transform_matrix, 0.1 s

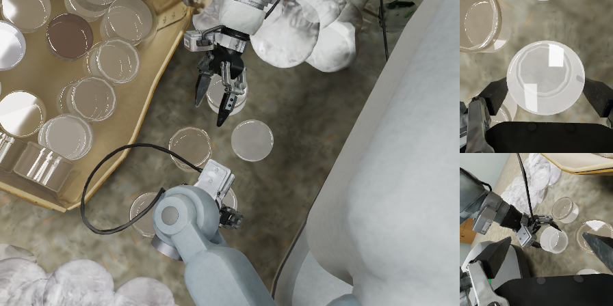R 294 -20 233, -11 87 -48, 65 -30 -70, 101. L 221 95 63, 1 -22 -98, -100 -1 0, 91. Camera 130 189 1067, 11 -20 -97, -87 -49 0
right matrix: 0.752 0.650 -0.114 0.294 0.391 -0.300 0.870 -0.020 0.531 -0.698 -0.480 0.233; gripper: 0.101
left matrix: 0.012 -1.000 0.006 0.221 -0.977 -0.013 -0.215 0.095 0.215 -0.003 -0.977 0.063; gripper: 0.091

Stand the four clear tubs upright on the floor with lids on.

right matrix: 0.833 0.534 -0.146 0.286 0.346 -0.295 0.891 -0.035 0.432 -0.792 -0.431 0.254
left matrix: 0.057 -0.998 0.034 0.221 -0.932 -0.065 -0.356 0.095 0.358 -0.011 -0.934 0.097; gripper: 0.072
